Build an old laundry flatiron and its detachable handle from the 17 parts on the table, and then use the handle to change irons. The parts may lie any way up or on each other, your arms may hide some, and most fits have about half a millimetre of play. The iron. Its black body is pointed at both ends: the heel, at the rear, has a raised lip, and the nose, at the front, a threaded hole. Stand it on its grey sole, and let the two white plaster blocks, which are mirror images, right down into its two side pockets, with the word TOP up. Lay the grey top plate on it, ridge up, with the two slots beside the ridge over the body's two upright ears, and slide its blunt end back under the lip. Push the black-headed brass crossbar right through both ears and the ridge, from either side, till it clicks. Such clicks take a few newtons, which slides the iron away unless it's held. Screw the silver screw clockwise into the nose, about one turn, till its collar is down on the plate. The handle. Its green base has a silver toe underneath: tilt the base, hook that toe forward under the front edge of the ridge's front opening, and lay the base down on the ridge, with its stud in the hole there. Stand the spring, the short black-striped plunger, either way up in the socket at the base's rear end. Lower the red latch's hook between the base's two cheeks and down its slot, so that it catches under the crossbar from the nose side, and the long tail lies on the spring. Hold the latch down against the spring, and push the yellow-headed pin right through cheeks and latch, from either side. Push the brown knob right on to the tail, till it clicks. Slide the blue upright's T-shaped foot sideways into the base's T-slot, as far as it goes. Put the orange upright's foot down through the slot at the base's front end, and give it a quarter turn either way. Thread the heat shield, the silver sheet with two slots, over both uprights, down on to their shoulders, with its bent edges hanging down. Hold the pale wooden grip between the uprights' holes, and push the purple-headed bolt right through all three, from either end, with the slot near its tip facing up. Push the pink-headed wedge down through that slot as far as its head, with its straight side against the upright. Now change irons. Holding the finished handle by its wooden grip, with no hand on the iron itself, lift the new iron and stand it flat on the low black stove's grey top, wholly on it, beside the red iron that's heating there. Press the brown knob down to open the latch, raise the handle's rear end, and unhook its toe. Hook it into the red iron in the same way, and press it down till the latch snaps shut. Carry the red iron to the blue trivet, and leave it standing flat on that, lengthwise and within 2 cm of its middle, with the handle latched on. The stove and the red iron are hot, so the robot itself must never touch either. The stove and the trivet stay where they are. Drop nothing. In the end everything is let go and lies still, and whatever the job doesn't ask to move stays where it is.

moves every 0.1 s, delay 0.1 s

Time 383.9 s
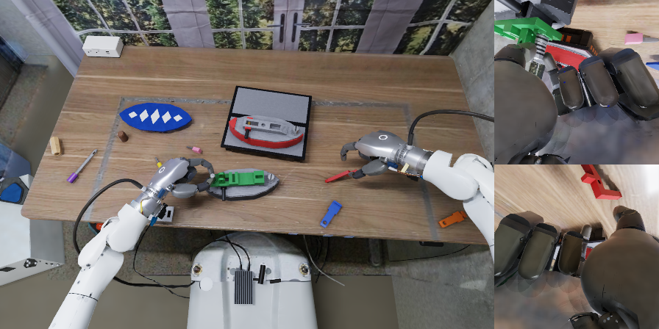C565 R573690341481598496521500402038e613631232 L474689333578562511491493599011e408651212

hold
L500501499500500500517
L500501499500500500517
L500501500500500500511
hold
